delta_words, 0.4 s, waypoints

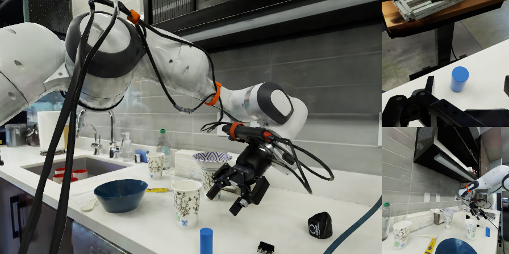R 63 225 484, -68 64 -36, -48 -1 88, 89. Camera 337, 0 9 100, 100 1 0

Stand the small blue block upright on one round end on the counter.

R left 12 near 9 tipaway 0
